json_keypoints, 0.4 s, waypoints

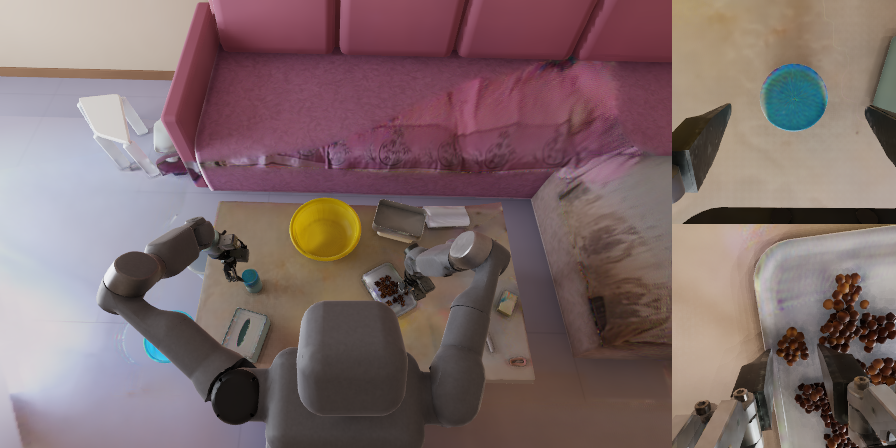R 454 -260 19, 0 -1 -100, -51 86 -1, 32. L 466 358 172, 0 -32 -95, -100 3 0, 87. Camera -83 28 1523, 49 0 -87, 2 -100 1
{"right": {"points": [453.4, -259.2, 139.0, 467.1, -282.3, 19.2, 440.5, -237.3, 18.9]}, "left": {"points": [466.7, 395.8, 285.9, 412.6, 359.3, 171.9, 519.7, 356.6, 172.2]}}

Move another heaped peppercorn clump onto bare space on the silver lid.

{"right": {"points": [454.2, -257.6, 171.1, 469.5, -283.5, 51.1, 438.6, -231.9, 51.1]}, "left": {"points": [466.8, 395.5, 286.0, 412.5, 359.0, 171.9, 520.4, 356.4, 172.4]}}
